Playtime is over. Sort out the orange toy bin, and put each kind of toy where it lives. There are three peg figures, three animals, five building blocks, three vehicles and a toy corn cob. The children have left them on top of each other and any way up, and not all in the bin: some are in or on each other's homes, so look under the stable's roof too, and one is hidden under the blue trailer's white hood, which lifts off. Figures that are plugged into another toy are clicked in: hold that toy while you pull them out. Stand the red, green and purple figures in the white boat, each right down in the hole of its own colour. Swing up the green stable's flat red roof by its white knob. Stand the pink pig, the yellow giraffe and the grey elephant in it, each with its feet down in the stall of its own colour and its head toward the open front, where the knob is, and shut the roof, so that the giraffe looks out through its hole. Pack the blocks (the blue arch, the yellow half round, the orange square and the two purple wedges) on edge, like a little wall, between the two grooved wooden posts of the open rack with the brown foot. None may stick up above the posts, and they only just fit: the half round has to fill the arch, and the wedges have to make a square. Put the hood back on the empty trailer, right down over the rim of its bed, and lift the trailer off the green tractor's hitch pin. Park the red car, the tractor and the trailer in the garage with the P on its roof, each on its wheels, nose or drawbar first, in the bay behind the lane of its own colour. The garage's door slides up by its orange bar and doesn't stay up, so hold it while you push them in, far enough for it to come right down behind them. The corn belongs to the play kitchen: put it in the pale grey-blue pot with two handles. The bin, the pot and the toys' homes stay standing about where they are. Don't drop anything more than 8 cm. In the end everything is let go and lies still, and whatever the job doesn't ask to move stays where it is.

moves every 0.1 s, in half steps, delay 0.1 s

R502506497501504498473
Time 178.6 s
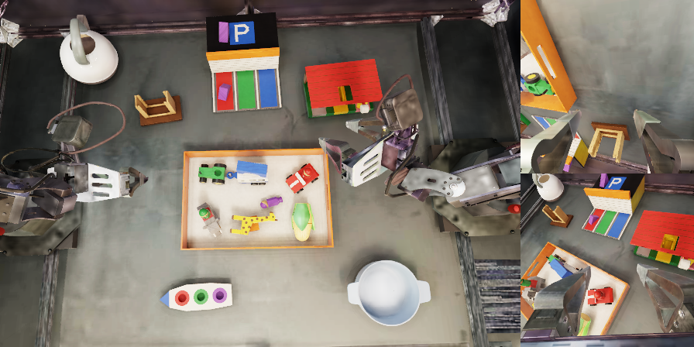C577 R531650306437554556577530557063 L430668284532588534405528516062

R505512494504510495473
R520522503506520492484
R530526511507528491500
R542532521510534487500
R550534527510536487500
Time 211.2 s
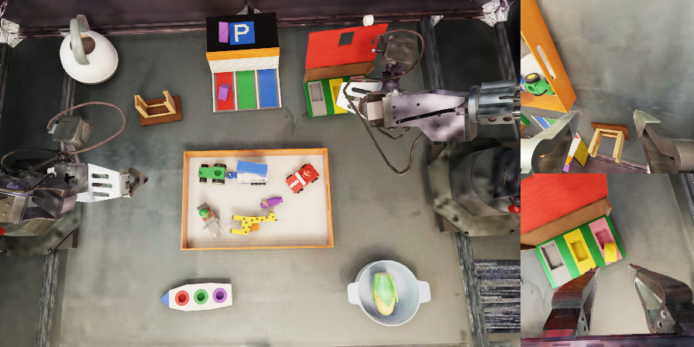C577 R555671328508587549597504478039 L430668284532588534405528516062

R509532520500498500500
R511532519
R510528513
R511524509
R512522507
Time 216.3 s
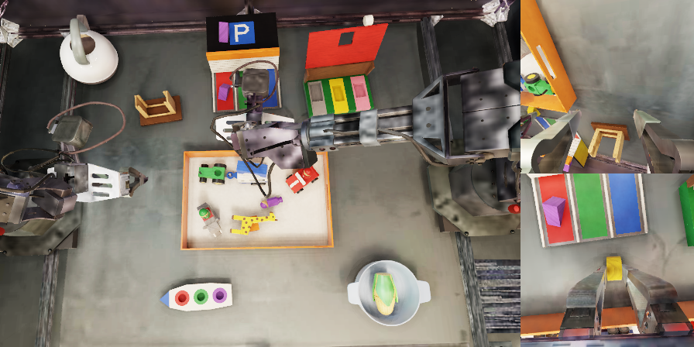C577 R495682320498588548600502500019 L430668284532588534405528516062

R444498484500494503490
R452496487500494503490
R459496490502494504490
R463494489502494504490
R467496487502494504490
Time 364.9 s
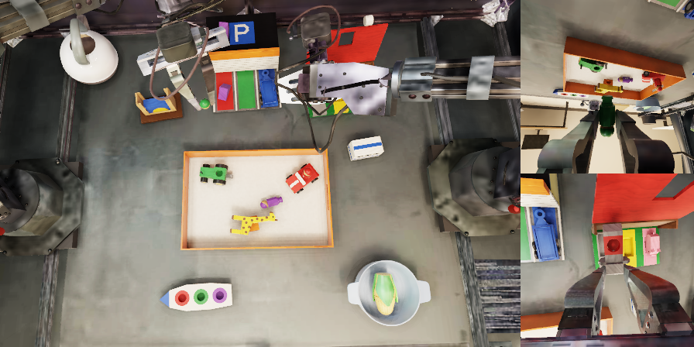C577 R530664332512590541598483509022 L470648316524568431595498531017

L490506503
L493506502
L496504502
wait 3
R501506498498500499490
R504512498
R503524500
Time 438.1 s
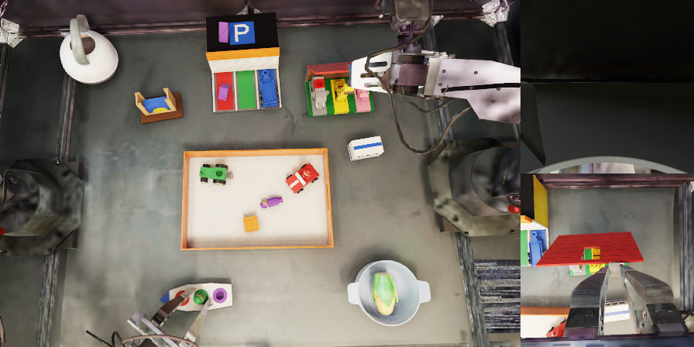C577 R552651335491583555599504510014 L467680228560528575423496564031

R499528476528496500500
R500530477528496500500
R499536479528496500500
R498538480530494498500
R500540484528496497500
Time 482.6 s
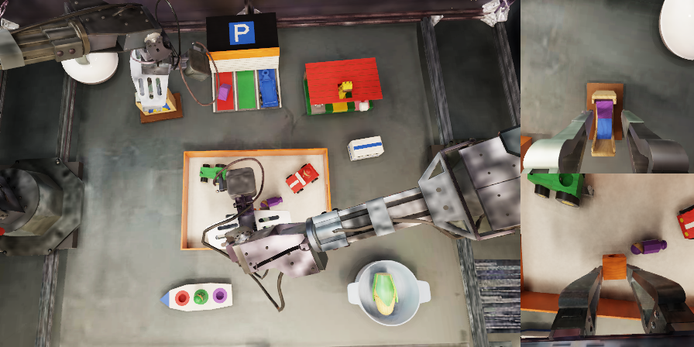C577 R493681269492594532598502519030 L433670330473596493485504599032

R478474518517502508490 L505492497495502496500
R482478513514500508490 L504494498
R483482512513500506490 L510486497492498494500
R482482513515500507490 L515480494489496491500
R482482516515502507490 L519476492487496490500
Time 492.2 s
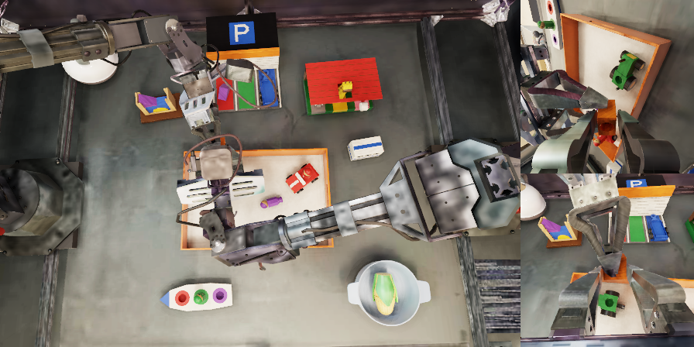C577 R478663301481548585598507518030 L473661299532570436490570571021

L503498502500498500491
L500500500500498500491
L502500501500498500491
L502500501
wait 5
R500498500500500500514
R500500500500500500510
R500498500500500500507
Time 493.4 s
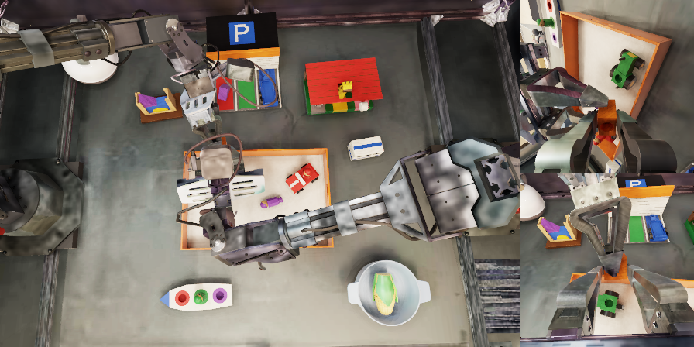C577 R478663301481548585598507518036 L473661299532570436489570571019

L496498499
L495498496
L497498498
R499496494 L496500499
R500494487
R498494486
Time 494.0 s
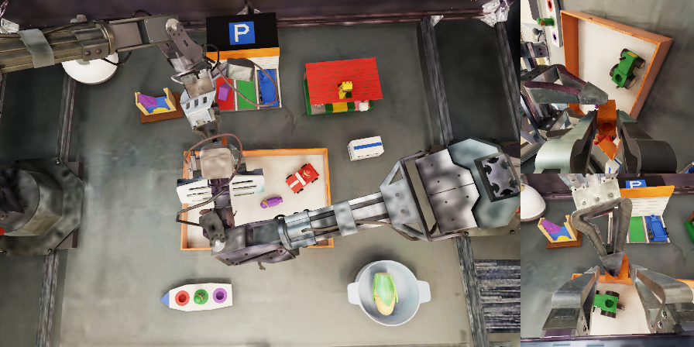C577 R478662301481548586598507518040 L473661299532570436489570571019

R499494482
R501494480
R501494480
R501494480
R501492483
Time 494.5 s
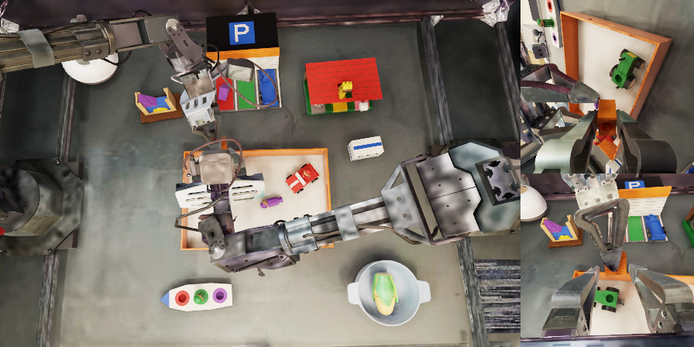C577 R478661299481548586598507517040 L473661299532570436490570571019

R501494483
R501492483
R501492483
R500496487
R500494487
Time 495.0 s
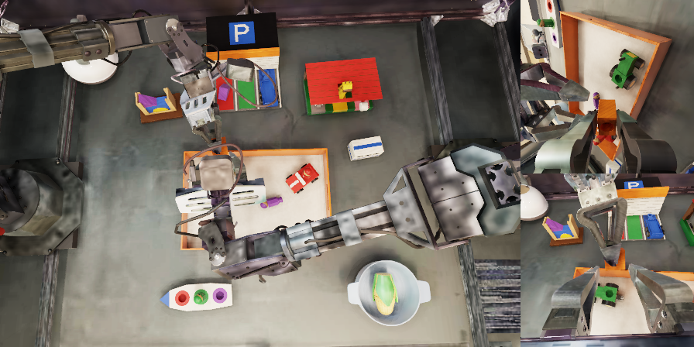C577 R479659296481548586598507517040 L473661299532570436490570571019

R500496487
R500494484
R500492484
R501492483
R501494483
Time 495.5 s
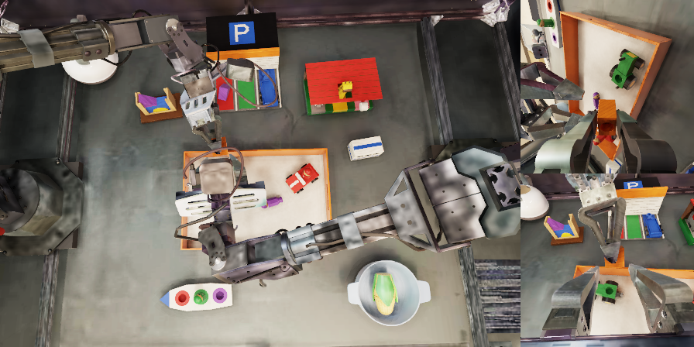C577 R479659295481548586598507517040 L473661299532570436490570571019

R500494487
R502496488
R505498491
R505498491
R503500492
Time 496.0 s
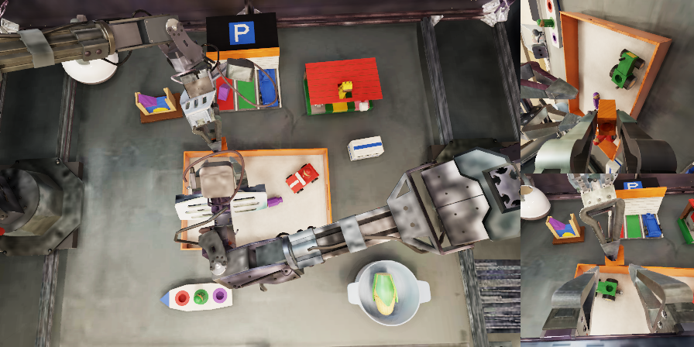C577 R479657293481548586598508518040 L473661299532570436490570571019

R505504494
R504504495
R504504495
R502504494
R502504497
hold
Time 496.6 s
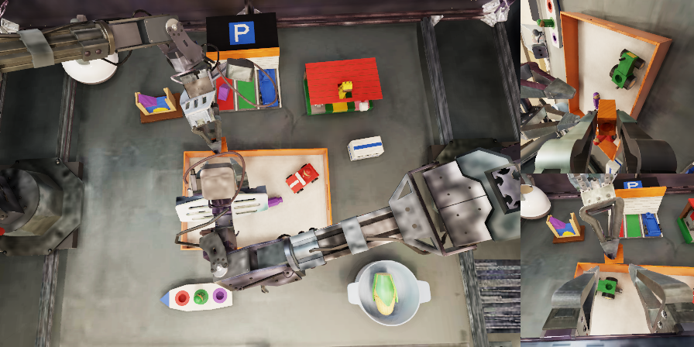C577 R479657293481548585598508518040 L473661299532570436490570571019

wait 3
R497498498 L495496503504498501490
R498494493 L487492507510496503490
R499494492500500497500 L480490515515494504490
R499494489498498496500 L475494521516494505490
R499492492497498495500 L474496526516492505490
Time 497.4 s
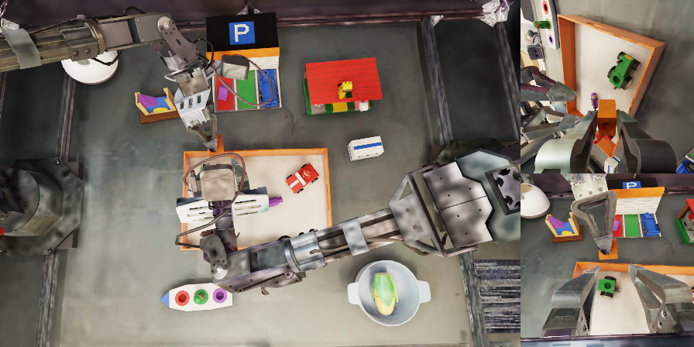C577 R480657292481548585598506518040 L471660300532574441489565575019

R501494493497500495500 L473498527516492505490
R499492494 L476500527513492506490
R501492498495498493500 L478500528513492506490
R506496502493498489500 L474500530513490506490
R508494506493498489500 L472500532515490504490
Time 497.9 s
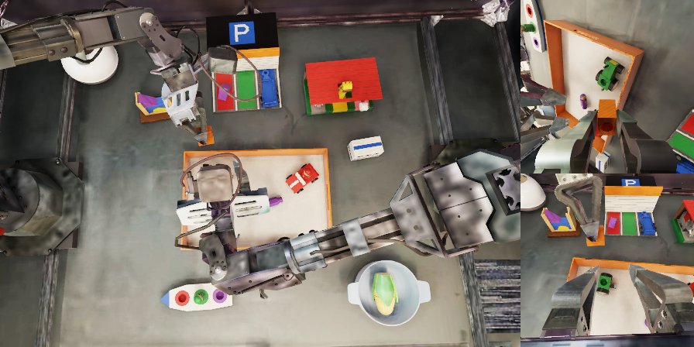C577 R481657291484552584598500519040 L466658304532581450485556581019

R510496510493498489500 L472502532516490505490
R512498514493500487500 L472502532516490505490
R508500516495502491500 L479502524512492504490
R508502516495502491500 L480504522510492503490
R509500515493500489500 L476506524512490504490
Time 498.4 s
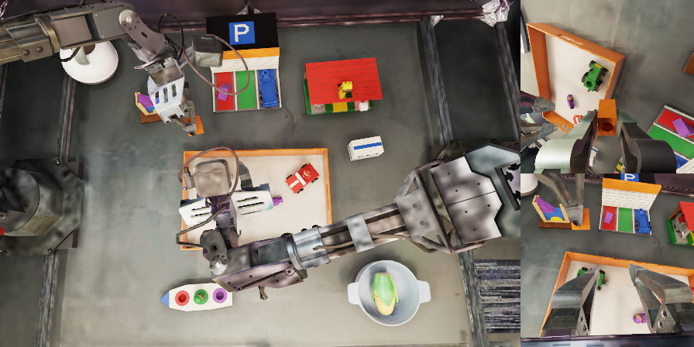C577 R483657291487557581597492521040 L461658308532586461480546586019

R509500517492498488500 L472506529513488506490
R512500520490500487500 L471506530515490507490
R512502520491500485500 L471506530515490507490
R509502517493500489500 L477506525512492504490
R508502516493500489500 L476510524512492504490
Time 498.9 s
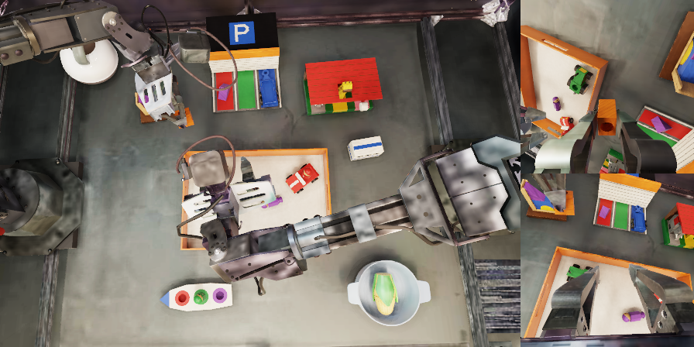C577 R485657293491563577596484524040 L456658312532591472475537590019

R509502515493500489500 L472512526512490504490
R510502516492498488500 L470510528513490506490
R510500516490498487500 L469512529515488507490
R510502516490498487500 L469512529515488507490
R509500515492500491500 L477510525512492504490
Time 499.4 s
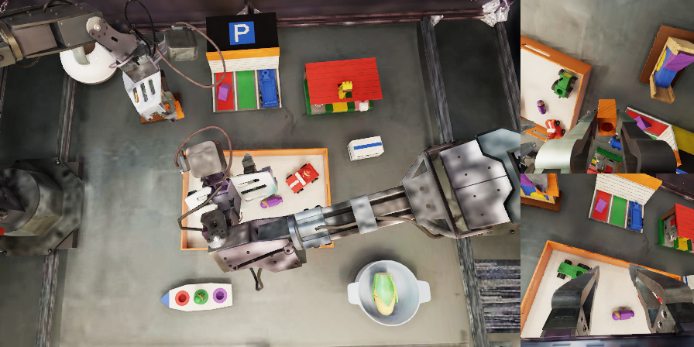C577 R487658294496568573593476528040 L450659316531594483470527592019

R509500515492500491500 L477512525512492504490
R510502513492500488500 L473516527513490506490
R512502514490498487500 L471516530515490507490
R510500513489498488500 L472516532515490507490
R509498515489498488500 L471516533513490506490
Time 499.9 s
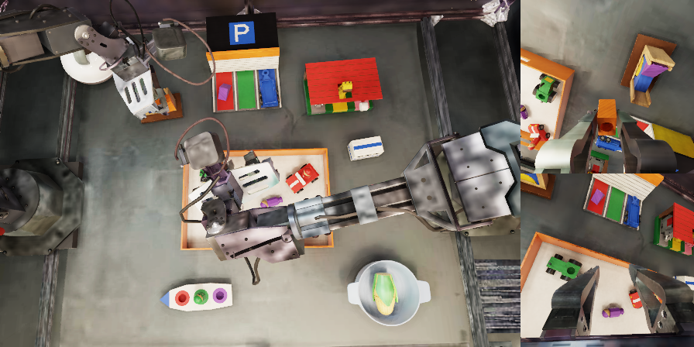C577 R490658296501573569589469532040 L445660320529596494466516593019

R508500512491500493500 L476514524511492506490
R508500512489498491500 L477514525512490504490
R510500513487496487500 L476514527512490504490
R512500517484496485500 L474516530513490506490
R512500517486498486500 L474516530512492504490
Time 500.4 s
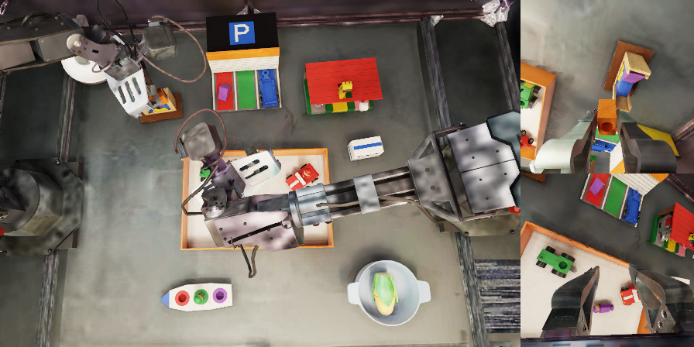C577 R492659297506578562584463539040 L441662324527596504462507592019

R515496517480494484500 L483514528510492503490
R516496515472490480500 L488512528506494502490
R520496516468488479500 L493510522503496502490
R523494513465488480500 L493510518
R524496509464486481500 L497510513
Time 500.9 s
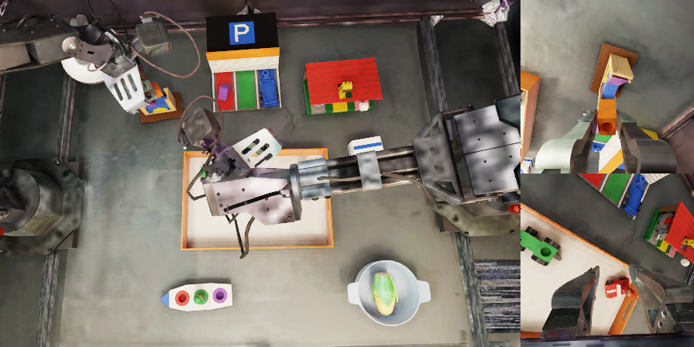C577 R496659300515587548573458554040 L438662328526596510459501591019

R523498503462486483500 L498510512
R523496503462486487500 L498508512
R523496500462486487500 L498510512
R521496499459484490500 L500506510
R520496498459484493500 L502502507
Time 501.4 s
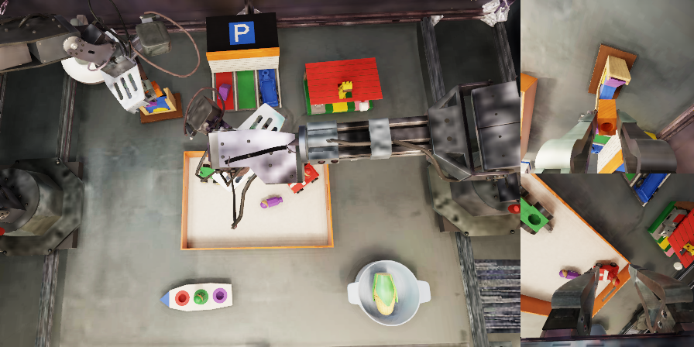C577 R501658300522595524559468574040 L438663329525596510459501591019

R519496495460484496500 L503500505
R515494494457484499500 L502500504
R512494492458482502500
R511494493458484505500
R507494491458484510500
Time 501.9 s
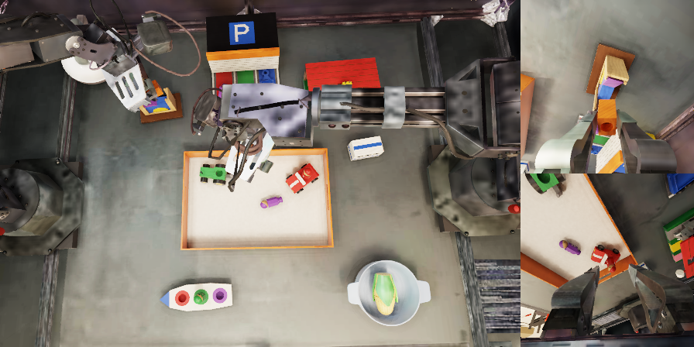C577 R505657298523597498545492589040 L438664330525596511459501591019

R505492491459484513500
R499492492461484517500
R496492492461484520500
R492492494461486523500
R489492494463488524500
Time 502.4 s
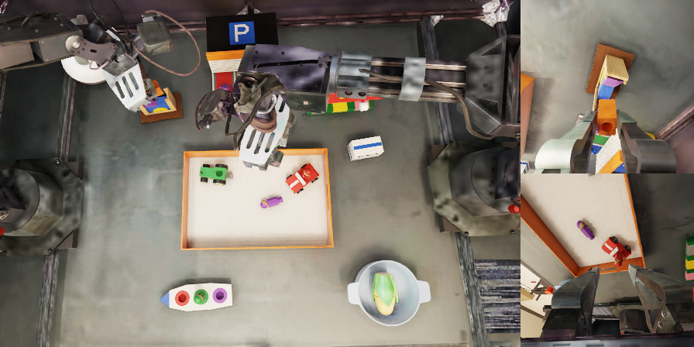C577 R506656296515595472530523593040 L438664330525596511459501591019

R486490499465488528500
R483490499467488532500
R479492504469492536500
R478492505472494539500
R473492512476494540500
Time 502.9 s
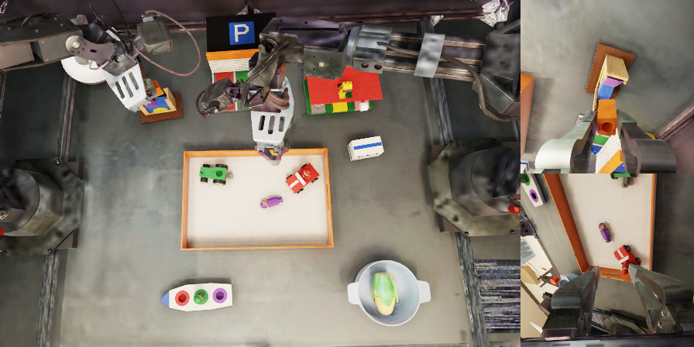C577 R503655296499587451510549587040 L438664330525596511459501591019

R470490515478496541500
R469492519480498541500
R467494522483500540500
R473494517488502531500
R475496521490504528500
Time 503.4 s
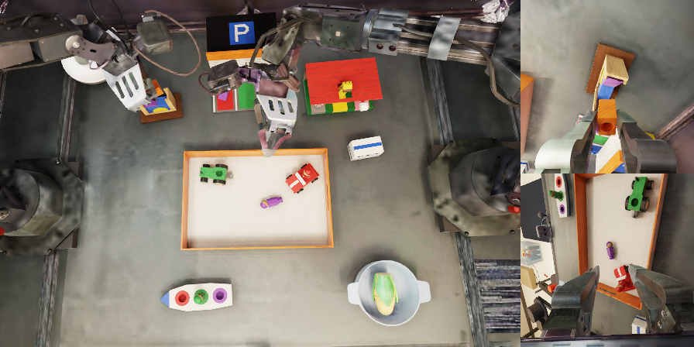C577 R497654299478577440489559580040 L438664330525596511459501591019

R476496524492504532500
R476496527494504531500
R478496531495506529500
R478498531495506529500
R477498535496508530500
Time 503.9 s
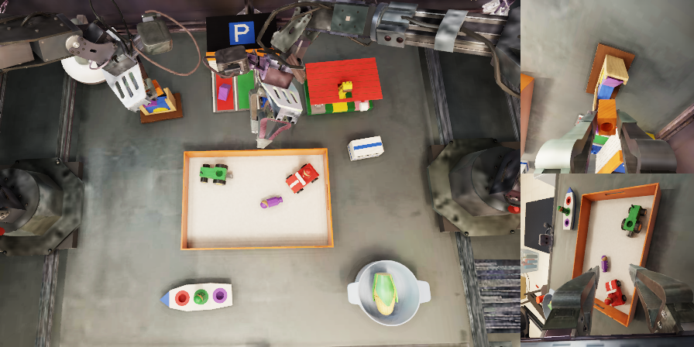C577 R493653303462569438475557578040 L438664330525596511459501591019

R483498528497508520500
R485500529498508519500
R484500530500508523500
R483500538500508526500
R484498536498510522500
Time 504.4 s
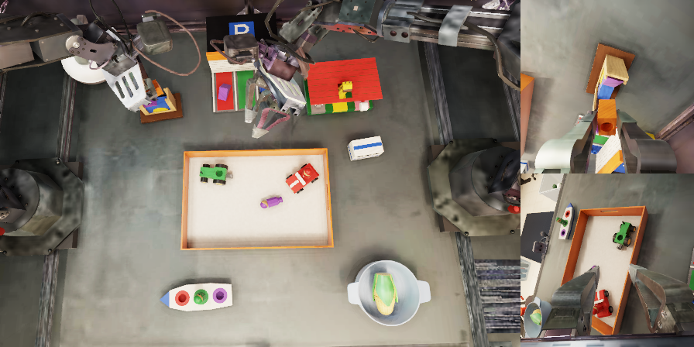C577 R490653308450562440467550580040 L438664330525596511459501591019

R487500536499510520500
R489504537501510521500
R488506541503510522500
R488504541504510521500
R489508543503512518500
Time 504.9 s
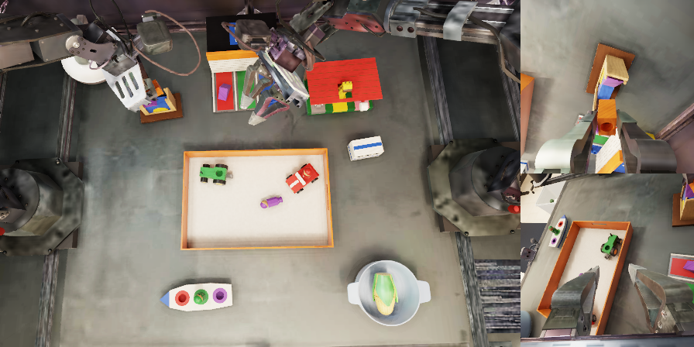C577 R488652315438555444462541583040 L438664330525596511459501591019

R492510542502512517500
R494510543502512517500
R494512543503512518500
R494514536500512513500
R494518536500512510500
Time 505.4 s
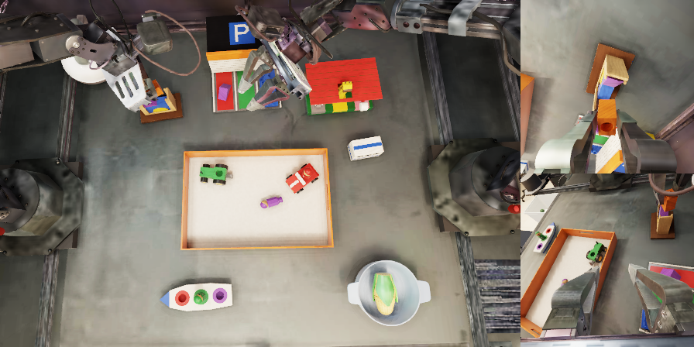C577 R486651322428549451460529587040 L438664330525596511459501591019

R494520539501512511500
R498524544503514512500
R499524546503514512500
R499524543501512511500
R498524542501512508500
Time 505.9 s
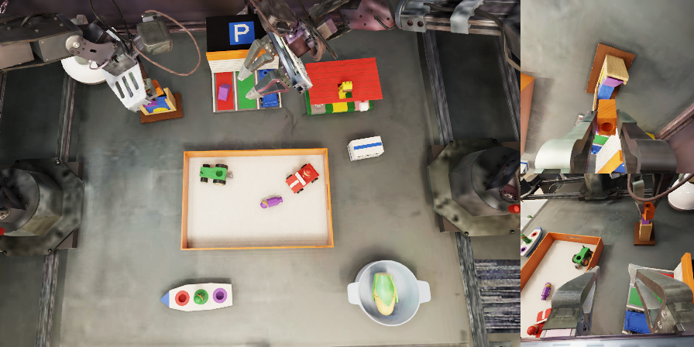C577 R486651329420544458462518591040 L438664330525596511459501591019

R500524538501512508500
R501526537502512507500
R501526537501512506500
R503526535499512504500
R504524531499512504500
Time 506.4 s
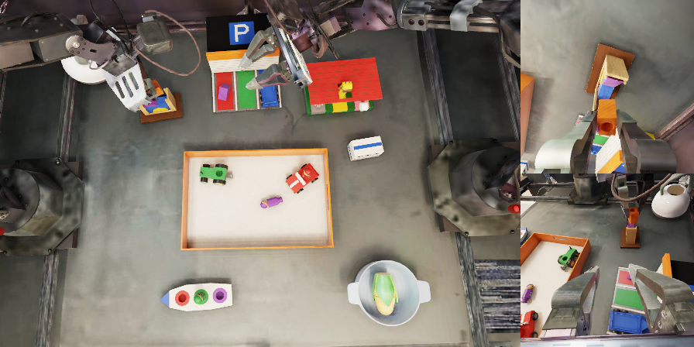C577 R486652335415540465466510593040 L438664330525596511459501591019

R503524528499510504500
R503524525498508503500
R502524527496508502500
R501522524496508502500
R501522524496508502500
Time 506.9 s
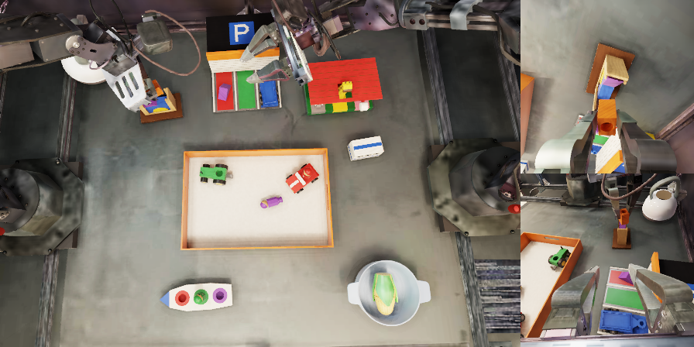C577 R486652339413538469468505595040 L438664330525596511459501591019

R503522522496508502500
R503524522497508500500
R503524522497508500500
R503524522496508502500
R503524522494508501500
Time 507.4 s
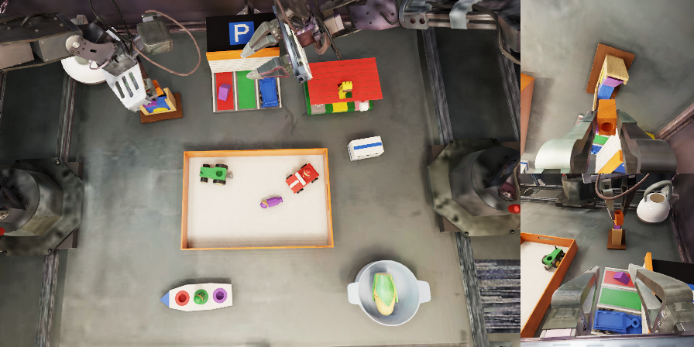C577 R487652341411536472470501595040 L438664330525596511459501591019

R503524522494508501500
R500522523496506499500
R498518522496506499500
R495518522496506499500
R494516521494506501500
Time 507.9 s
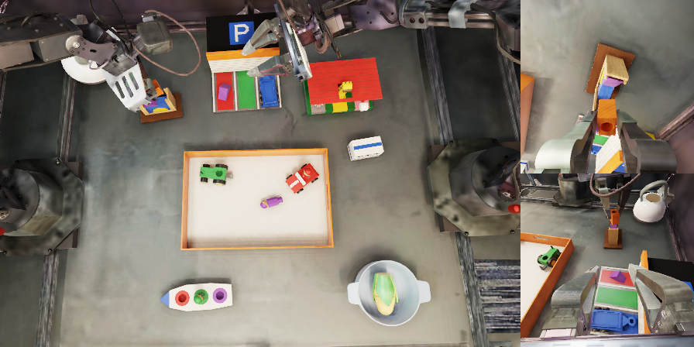C577 R487653343411536473472501596040 L438664330525596511459501591019

R495516519494506501500
R496514518494504501500
R498512516496504499500
R498514516496504499500
R498514516494504501500
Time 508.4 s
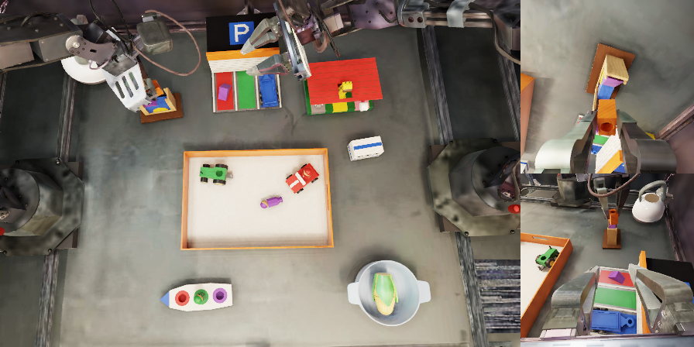C577 R486653343410536473472501596040 L438664330525596511459501591019

R499510514494504501500
R499506507
hold
hold
hold
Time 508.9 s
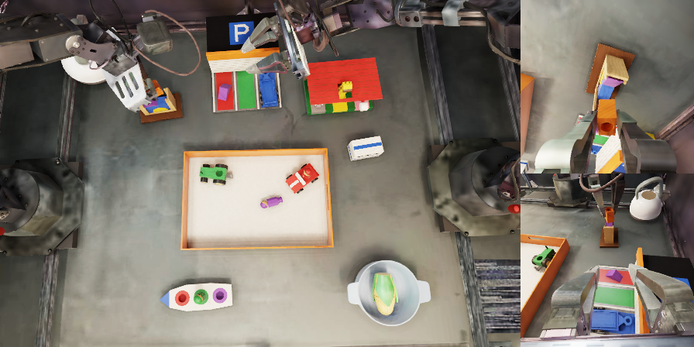C577 R486655345410535474473503596040 L438664330525596511459501591019

hold
hold
L498500499
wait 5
L498502499
L500510497
L498518499
L498524499498500503490
L495528496
L497522495
L495518496
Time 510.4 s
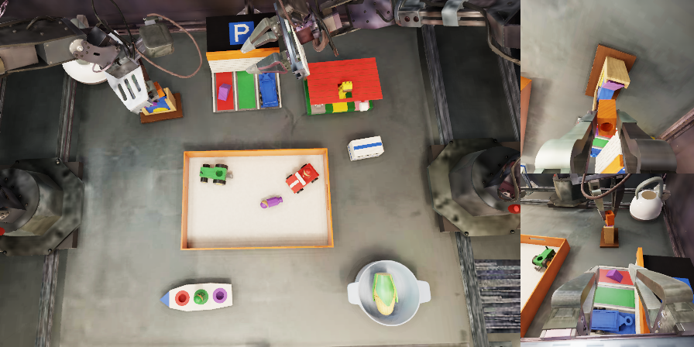C577 R486655345410535474473503596040 L438666330525596511458501591019

L495518496
L498516496
L500514497
L502510497
L504510498
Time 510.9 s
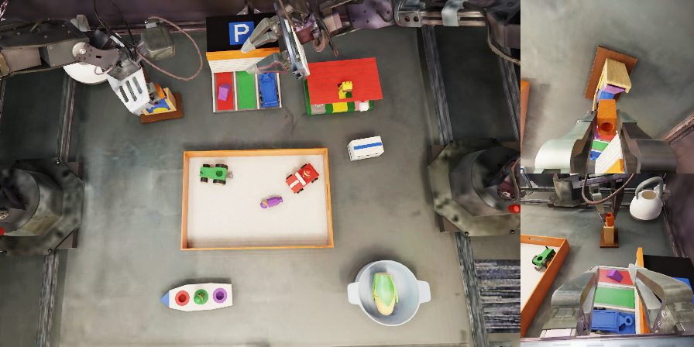C577 R486655345410535474473503596040 L438668330524596510458501591019

L505508497
L507506495
L507506495499506502490
L508506493499510502490
L507504495499516502490
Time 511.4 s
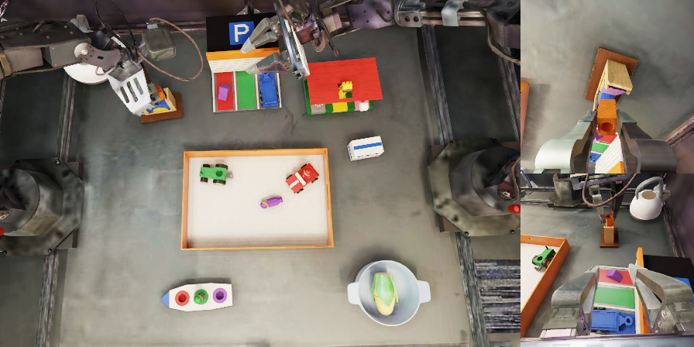C577 R486655345410535474473503596040 L438668329524597510459501591019

L508504496499520502490
L506502499499520502490
L506502502500520500490
L506502505498520499490
L506502505498518499490
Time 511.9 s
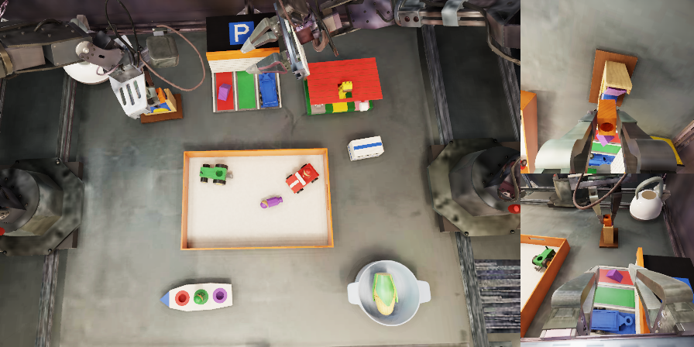C577 R486655345410535474473503596040 L438669329524597506473501596019

L508500506498518499490
L506500505500518500490
L506502505500516500490
L505504504499512502490
L503506502497508500490
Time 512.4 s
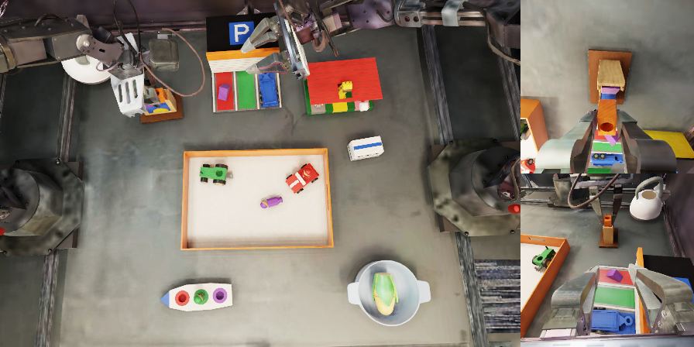C577 R486655345410535474473503596040 L438669329525597503487501599019

L503508502
L503508502
L503510502
L502512501
L502514501
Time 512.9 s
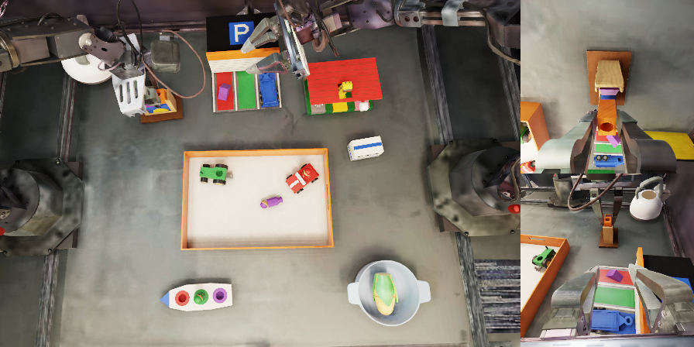C577 R486655345410535474473503596040 L439670330526597501489502599019

L498512499
L498514499
L498516499
L498516499
L500512500
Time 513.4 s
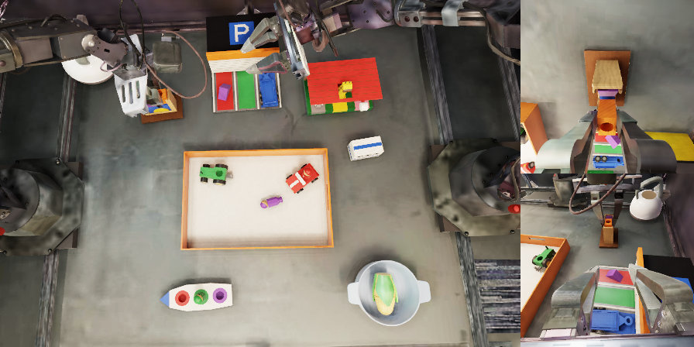C577 R486655345410535474473503596040 L439672330526597502489501599019

L500512500
L500510500
L500508500
L500506500
L500506500
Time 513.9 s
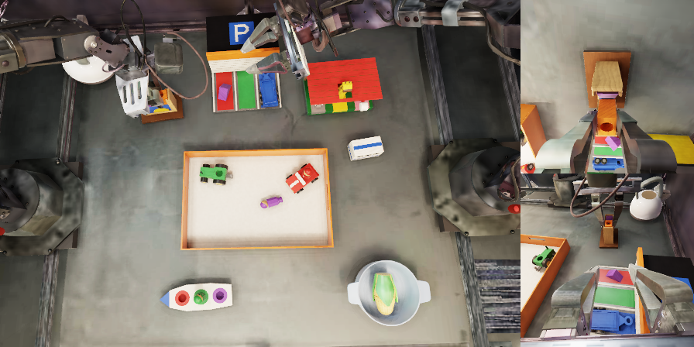C577 R486655345410535474473503596040 L439673330526597501489502599019

L500504500
hold
hold
L500502500500500500515
L500502500500500500515
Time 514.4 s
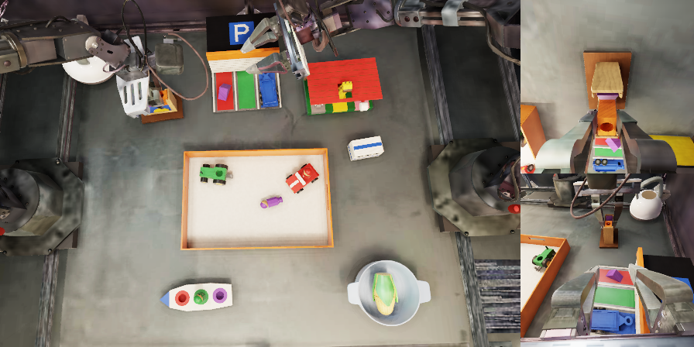C577 R486655345410535474473503596040 L439673330525597501489502599021

L500500500500500500510
hold
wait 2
R500498497501502498500 L502494501
R502496494500502497500 L500490503
R505494494498506493500 L498480503
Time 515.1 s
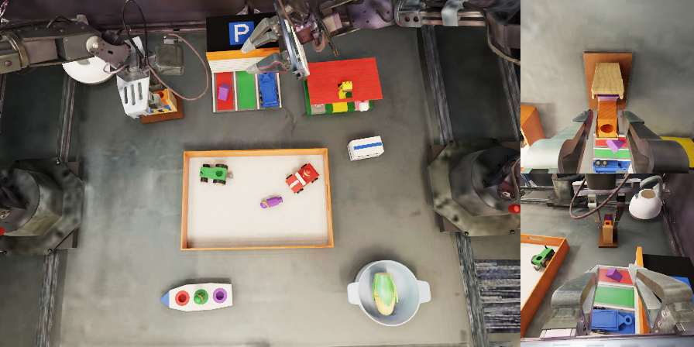C577 R486656346410536475474503597040 L439674330525597500489502599033

R506492489497506490500 L498468506
R507488488497506490500 L498466506
R508490486497506490500 L501470506
R510492490497508488500 L503476502505496497500
R509492489497508488500 L508476503507492495500
